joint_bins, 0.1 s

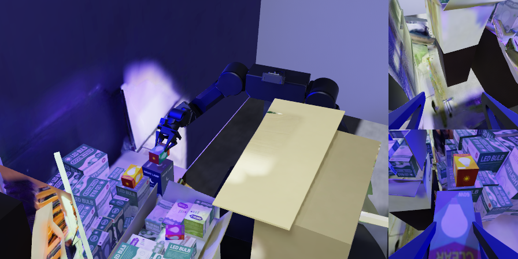R joints 3 42 -11 -127 -36 -22 63, 504 -390 265, 87 -10 -49, -12 -99 0, 42. L joints -11 -22 -48 136 -6 27 -53, 377 57 172, 82 -36 -45, -41 -91 -1, 74. Torso joints 140. Base. Camera 1877 346 1427, -76 -32 -56, -39 92 0

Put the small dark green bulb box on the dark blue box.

129 128 127 129 128 129 126 93 128 128 128 128 128 128 128 192 128 128 128 128
